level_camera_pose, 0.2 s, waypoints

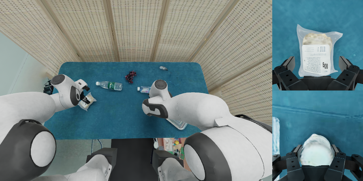R 149 859 256, 1 100 1, 4 1 -100, 54. L -386 813 255, 0 100 0, 77 0 -64, 85. Camera 891, 2 93 38, 100 -2 0
R537715314501600501504501400054 L404703314500600500577500436085

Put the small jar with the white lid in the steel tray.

R542703310500600500504500400014
